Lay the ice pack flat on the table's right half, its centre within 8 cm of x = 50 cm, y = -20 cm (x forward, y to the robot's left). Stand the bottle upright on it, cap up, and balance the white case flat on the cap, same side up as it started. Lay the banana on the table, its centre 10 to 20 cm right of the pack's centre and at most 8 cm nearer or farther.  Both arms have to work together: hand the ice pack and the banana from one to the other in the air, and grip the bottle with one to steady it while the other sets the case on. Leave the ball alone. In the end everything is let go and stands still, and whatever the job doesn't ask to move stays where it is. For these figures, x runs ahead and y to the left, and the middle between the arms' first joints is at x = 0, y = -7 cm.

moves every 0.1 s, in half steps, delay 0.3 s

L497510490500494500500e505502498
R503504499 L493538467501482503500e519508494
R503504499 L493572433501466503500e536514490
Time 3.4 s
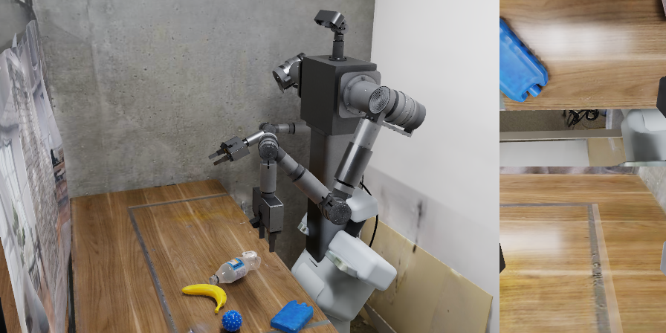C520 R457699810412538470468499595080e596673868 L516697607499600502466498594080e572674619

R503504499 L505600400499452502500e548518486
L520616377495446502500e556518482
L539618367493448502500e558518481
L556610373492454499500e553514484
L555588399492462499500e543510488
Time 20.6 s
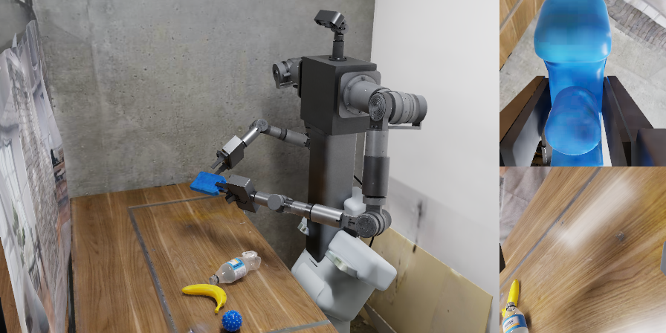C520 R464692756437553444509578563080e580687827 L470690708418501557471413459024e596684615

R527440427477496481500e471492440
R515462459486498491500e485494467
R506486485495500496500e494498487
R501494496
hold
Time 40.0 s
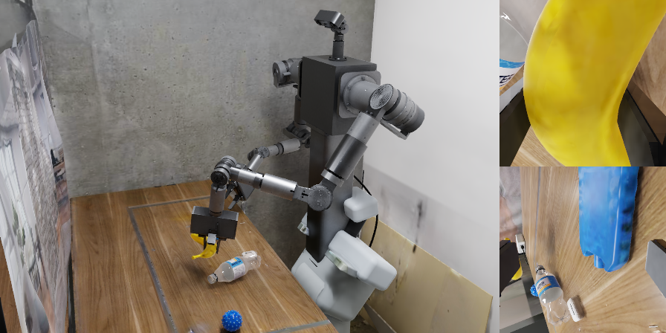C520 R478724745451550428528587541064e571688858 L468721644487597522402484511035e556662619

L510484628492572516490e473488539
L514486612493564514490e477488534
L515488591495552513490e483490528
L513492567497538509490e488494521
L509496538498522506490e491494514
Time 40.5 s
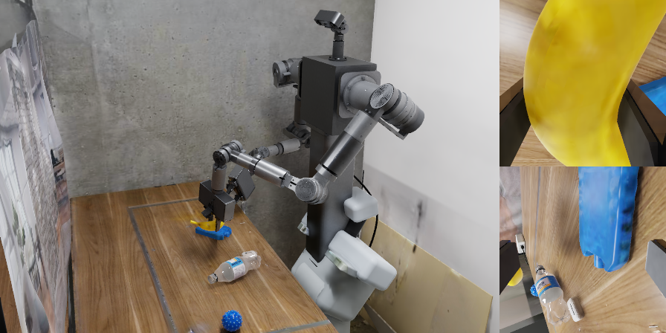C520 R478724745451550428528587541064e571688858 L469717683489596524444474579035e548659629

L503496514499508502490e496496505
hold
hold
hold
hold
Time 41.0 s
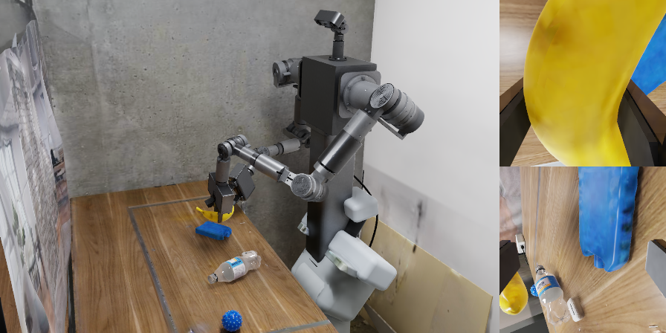C520 R478724745451550428528587541064e571688858 L471716692489596525462473588035e546658632

R501500498e501500498
R502498494504496506500e499502497
R503494491508490514500e497502497
R503490486511486517500e493502495
R504488482513482522500e492504493
R504484478517478530500e490504492
R507486475520476531500e488504491
R508482473521472536500e486506491
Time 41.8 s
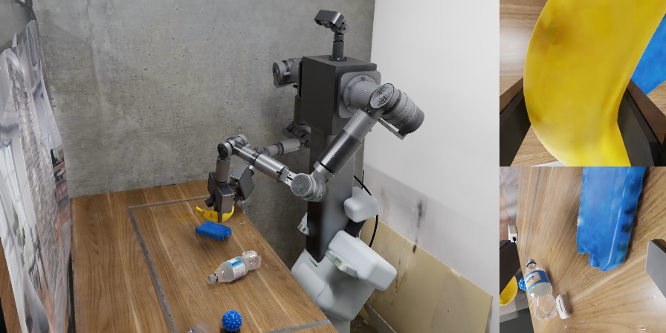C520 R478723744452550428515585550064e570688858 L471716692489596525462473588035e546658632

R508478473521470540500e486506491
R509478471523470541500e485506490
R509478469524468543500e483506489
R509478469524466545500e483506489
R509478471524466545500e483506487
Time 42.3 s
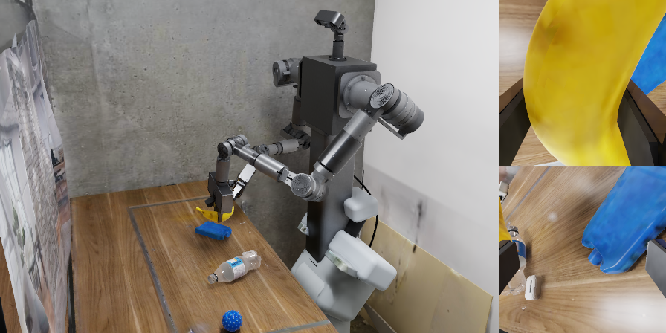C520 R481719737454549426472571565064e567689856 L471716692489596525462473588035e546658632

R508478473526468546500e483506487
R510476474526468546500e483504489
R510476474523468547500e483504489
R507478475522470544500e485504490
R508482478521472542500e485504490
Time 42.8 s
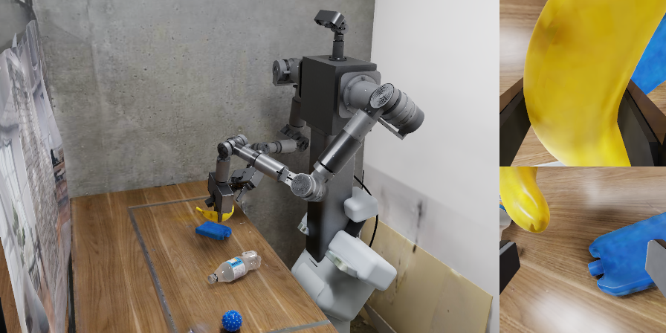C520 R483714730457549424427531561064e563691853 L471716692489596525462473588035e546658632

R508480479519474539500e486504491
R508484484519478535500e488502491
R504484482513480533500e488502493
R506488485511482528500e489502494
R503490491511486521500e491502495
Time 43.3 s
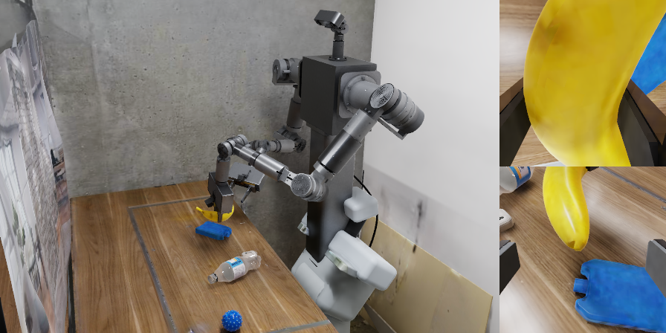C520 R486709725458548423409486540064e559691850 L471716692489596525462473588035e546658632

R502492494508492514500e493502495
R500494496504496508500e497500497
Re499500497
hold
hold
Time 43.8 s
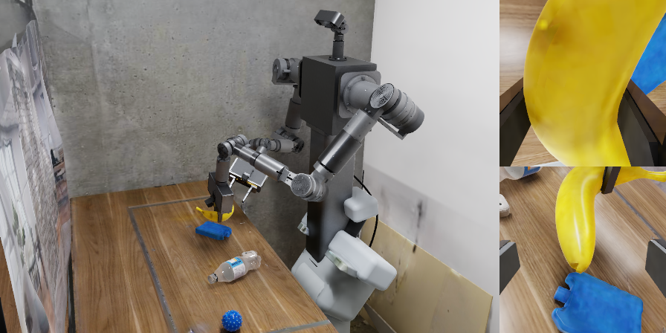C520 R487707722459547422411463525064e556692849 L471716692489596525462473588035e546658632

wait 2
R492510482e493502485
R476534444e478508451
R465548416e467508428
R473536428e472506438
R490512464e487502472
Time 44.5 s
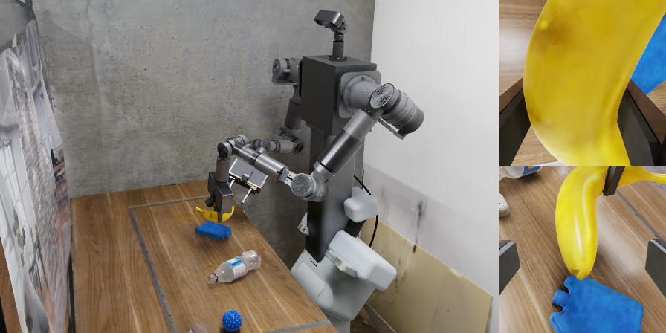C520 R485709719459547422411463525064e555692846 L471716692489596525462473588035e546658632

R499498491
hold
hold
hold
R500500500500500500460
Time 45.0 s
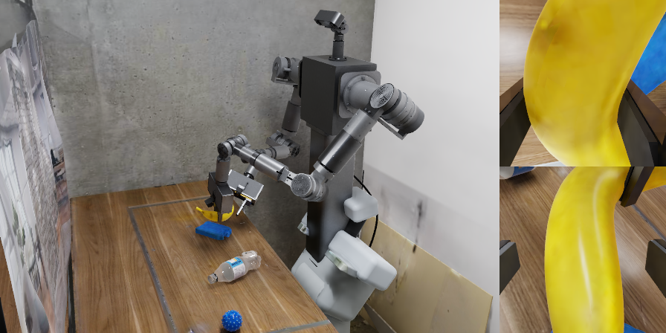C520 R481715708459547422411463525064e551693837 L471716692489596525462473588035e546658632

R500500500500500500460
R500500500500500500473
R500502500500500500485
R500500500500500500488
R500498500500500500488
R500500500500500500488
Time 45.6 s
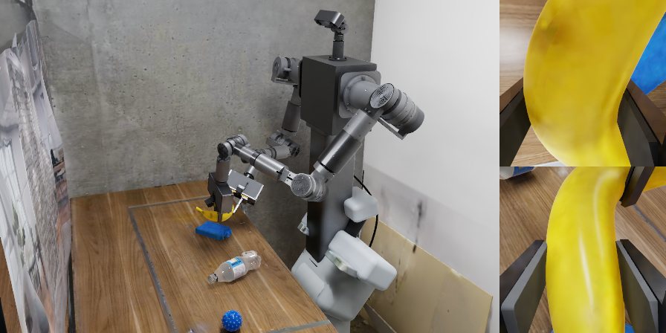C520 R481715708459547422411463525031e551693837 L471716692489596525462473588035e546658632

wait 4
L500500500500500500535
L500500500500500500535
L500500500500500500519
hold
hold
hold
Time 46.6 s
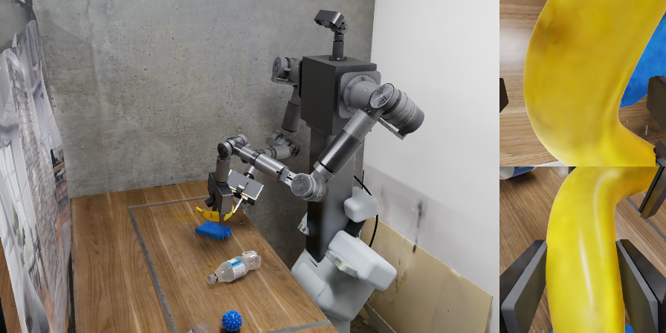C520 R481715708459547422411463525031e551693837 L471716692489596525462473588070e546657632

L503464491
L508428479
L505432474499498497510
L504450472498494495510
L510450457498488489500
L516446440496482482500
L504466461497488490500
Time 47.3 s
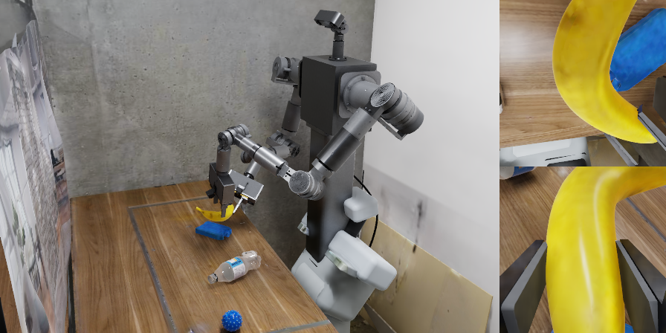C520 R481715708459547422411463525031e551693837 L473704688491597524460474588078e544654629

L495488490
hold
hold
hold
R498502506499502497490e507500503
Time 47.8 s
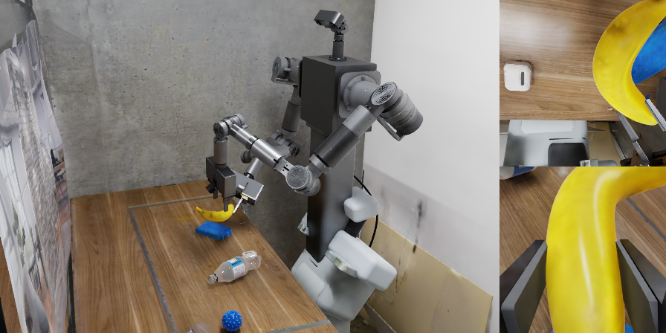C520 R481715708459547422411463525031e552693837 L475696680497598521451480585079e542649626

R489506524493508491490e530498505
R475512550485516482490e559496507
R461526582482524474490e581490507
R448538617481534471490e595484508
R447552649483540472490e601478510
R452562668488542476490e596474512
R464566672490542481490e585472512
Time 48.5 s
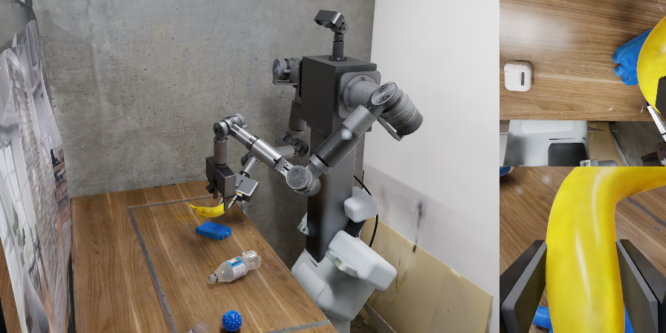C520 R473717721454543423411478541031e563692838 L475696680497598521451480585079e542649626

R480558651495534485490e569474511
R494540596500522489490e541484505
R498516540501510496490e516492502
R502504507
hold
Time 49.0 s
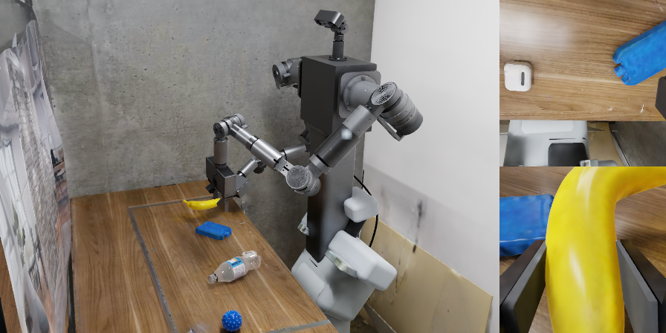C520 R463731762436546438429497571031e584686840 L475696680497598521451480585079e542649626

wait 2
R502512501
R502524501
R501528498
R500528500498498499490
R500516500
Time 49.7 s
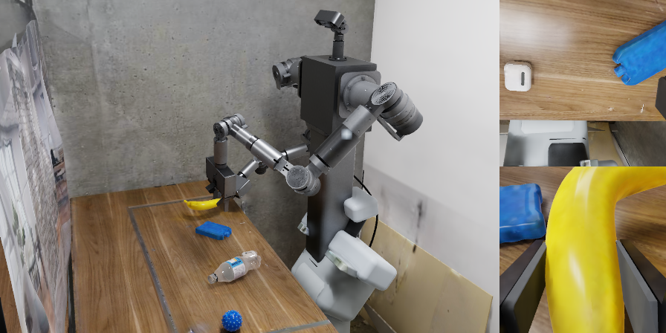C520 R463733763436546439430498572031e585686841 L475696680497598521451480585079e542649626

R499518502
R500524500
R500524500
R500520500
R500518500
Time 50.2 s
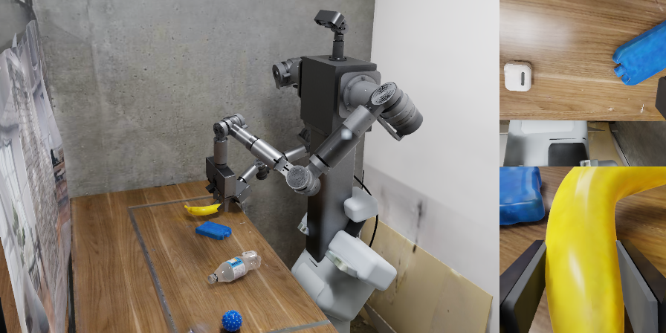C520 R463739763436545438430499571031e582687844 L475696680497598521451480585079e542649626

R500516500
R500510500
hold
R500500500500500500530
R500500500500500500530
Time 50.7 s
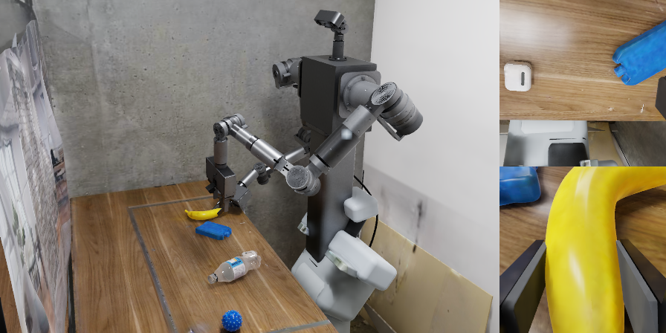C520 R463743763436545438430499571031e580687846 L475696680497598521451480585079e542649626

R500500500499500502514
hold
hold
hold
R512454513500500500520
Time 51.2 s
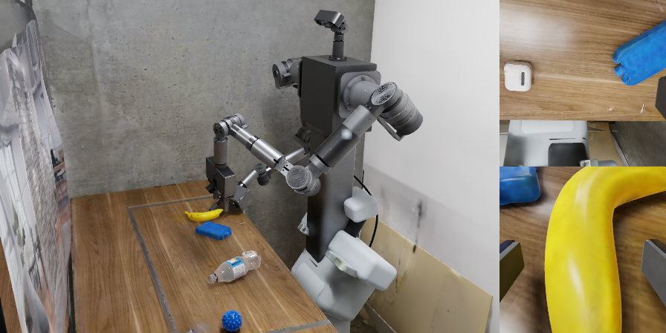C520 R463744763436545437430499571060e581687846 L475696680497598521451480585079e542649626

R525410524500500500520
R528410493496488505500
R532424454489478507500
R531426439488474508500
R529426438488472508500
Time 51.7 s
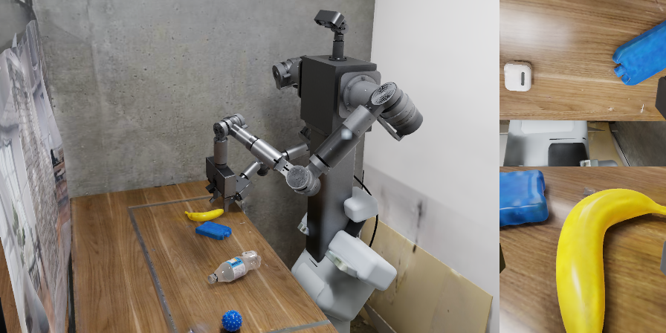C520 R466732764438545436428499569080e584685848 L475696680497598521451480585079e542649626

R528426438488474510500
R527426440488474510500
R517456466492484505500
R501486492
hold
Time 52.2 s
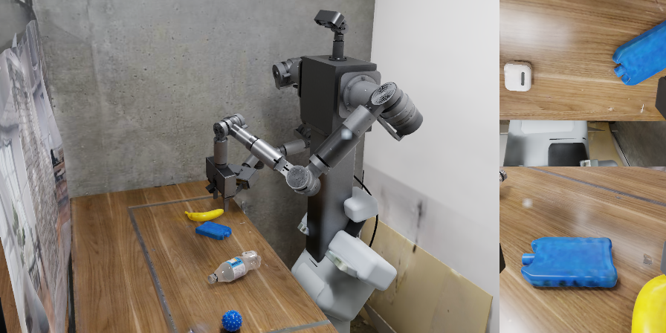C520 R476711747455532417412501548080e580686852 L475696680497598521451480585079e542649626

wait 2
L502520477500498496500e505502491
L511568419496490483500e518508470
L531616354492480471500e530516449
L554634322491476467500e540518438
L565620332492478469500e539514442
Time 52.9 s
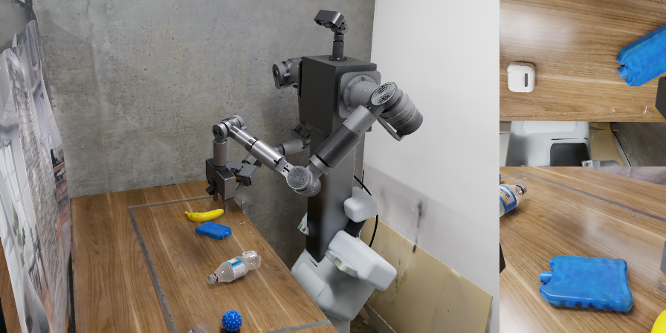C520 R477709745456530415411500546080e578687853 L476702673501598520448483584079e544650623

L551576387495484479500e527508461
L524530452497492490500e511502483
L505506491
hold
hold
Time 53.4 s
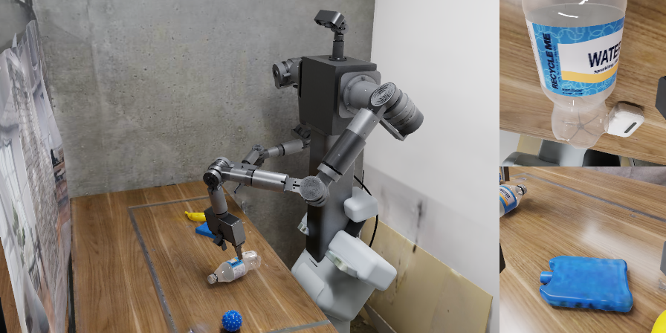C520 R477709745456530415411500546080e578687853 L488726640520597517434501575079e550653613

hold
L498512499
L500524500
L501528503500498500500
L501528503
L501528503
L499520502
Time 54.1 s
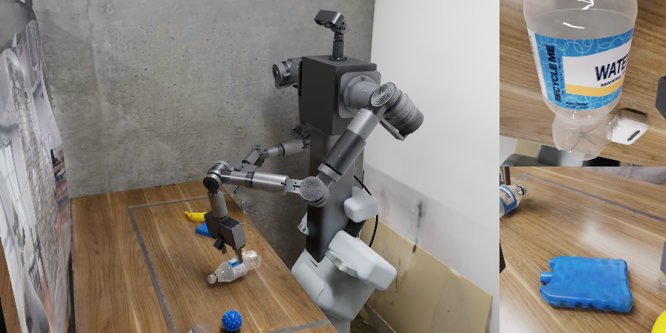C520 R477709745456530415411500546080e578687853 L487729640519597517433500574079e551653613

L501520503
L502524501
L502528501
L502530501
L501528503
